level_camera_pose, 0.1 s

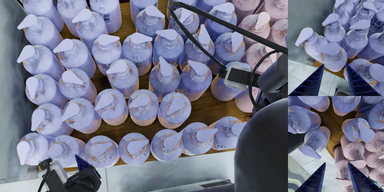R 267 732 133, -1 100 0, 37 0 93, 53. L -181 783 -3, -37 67 64, 87 0 50, 52. Camera 978, 0 98 20, 100 0 0
R567683283499600500537500593053 L455696249463567564587500550052

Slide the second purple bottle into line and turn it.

L453696251461567564585500552052
